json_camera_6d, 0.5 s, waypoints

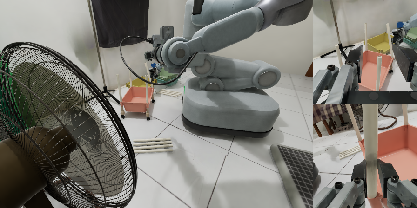R -52 -212 1256, -18 61 -77, -95 11 30, 15. L -32 -243 683, -33 -29 90, 94 -17 29, 40. Camera 657, 0 -87 -50
{"right": {"position": [-0.052, -0.212, 1.256], "rotation": [-0.268, -0.784, -0.560, -0.946, 0.106, 0.305], "gripper": 0.015}, "left": {"position": [-0.032, -0.243, 0.683], "rotation": [-0.065, -0.941, -0.333, 0.942, -0.168, 0.290], "gripper": 0.040}}

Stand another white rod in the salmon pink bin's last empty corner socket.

{"right": {"position": [-0.037, -0.207, 1.255], "rotation": [-0.071, -0.789, -0.611, -0.980, -0.058, 0.189], "gripper": 0.000}, "left": {"position": [-0.032, -0.243, 0.683], "rotation": [-0.065, -0.941, -0.333, 0.942, -0.168, 0.291], "gripper": 0.040}}
